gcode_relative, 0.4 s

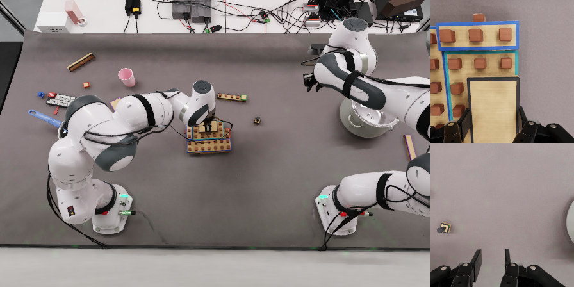R 435 -379 284, 0 0 -100, -1 -100 0, 34. L 361 75 48, -3 -3 -100, 100 6 -3, 64. Camera -154 26 1214, 34 1 -94, 1 -100 -1

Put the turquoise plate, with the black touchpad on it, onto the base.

T1 G91 G1 X0.0 Y0.0 Z0.0 A0.0 B0.0 C0.0 S33.5
T2 G91 G1 X3.5 Y-8.1 Z15.6 A-2.3 B-0.3 C-0.2 S22.9
